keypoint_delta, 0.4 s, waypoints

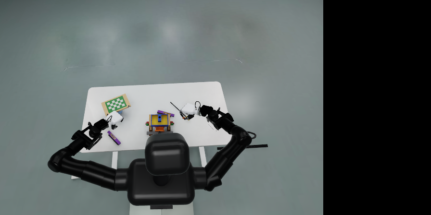R 150 1138 517, -49 80 -34, -63 -5 77, 12, tips -44 126 182, -48 162 202, -49 123 148, -68 130 138, -88 137 128. L -301 1142 472, 15 98 -9, 56 -1 83, 37, tips 36 109 189, 39 181 200, 43 125 148, 65 130 140, 85 134 133. Camera 1309, 0 88 47, 100 0 0

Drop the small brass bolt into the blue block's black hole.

R414533532430414469443417460t500499500 L500500500504500505496500495t500501500i500500500
